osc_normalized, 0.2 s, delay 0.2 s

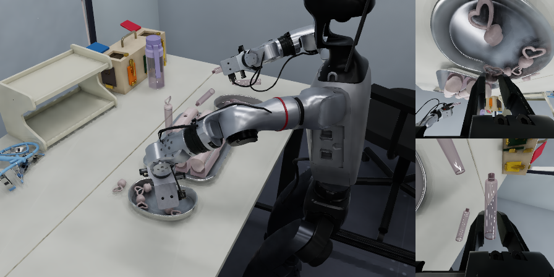R 372 -324 102, 73 -43 -53, 47 -25 85, 20. L 325 248 46, 21 -40 -89, 82 57 -7, 21. Camera -73 907 735, 32 -75 -58, -92 -40 0

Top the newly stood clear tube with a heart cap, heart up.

[0.088, 0.215, 0.116, -0.351, -0.164, 0.348, 0.78, -0.002, -0.165, 0.129, -0.405, 0.001, 0.039, 0.76]
